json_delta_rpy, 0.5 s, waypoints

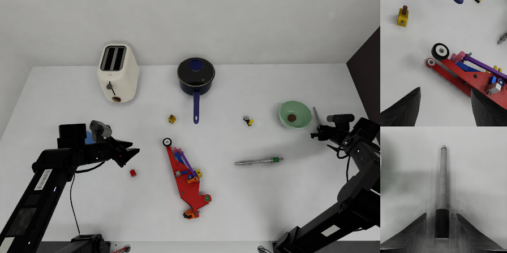R 436 -532 15, 70 2 -71, 3 -100 0, 29. L 302 190 152, 36 -72 -59, -61 -66 44, 45. Camera 56 -1 805, 44 1 -90, 0 -100 -1

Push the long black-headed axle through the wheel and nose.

{"right": {"position": {"x": 5.2, "y": -0.4, "z": -4.3}, "rotation": {"roll": -0.2, "pitch": -0.3, "yaw": -0.3}, "grip": 0.30}, "left": {"position": {"x": 0.0, "y": -0.1, "z": 0.1}, "grip": 0.52}}
